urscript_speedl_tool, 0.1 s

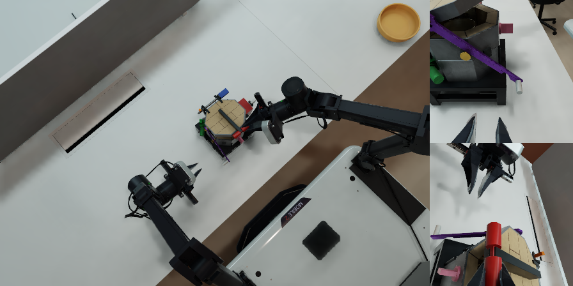R 76 979 265, -86 39 -32, -50 -63 59, 14. L -80 1070 152, 71 34 62, 64 5 -76, 19. Camera 1200, -2 98 22, 100 2 0

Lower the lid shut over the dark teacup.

speedl(in_tool([-0.018, -0.041, 0.014, 0.00, 0.00, 0.00]), a=5) # right
rq_move(248) # right
speedl(in_tool([0.000, 0.000, 0.000, 0.00, 0.00, 0.00]), a=5) # left
rq_move(196) # left
